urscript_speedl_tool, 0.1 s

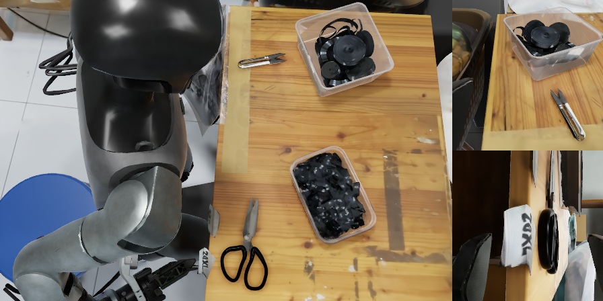R -73 833 30, 82 27 51, 32 -95 -2, 60. L -19 671 527, 96 24 -14, -14 -1 -99, 82. Camera 853, 0 96 29, 100 0 0

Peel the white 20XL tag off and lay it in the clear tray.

speedl(in_tool([0.017, -0.024, 0.001, -0.09, 0.05, -0.07]), a=5) # right
rq_move(69) # right
speedl(in_tool([0.000, 0.000, 0.000, 0.00, 0.00, 0.00]), a=5) # left
rq_move(0) # left
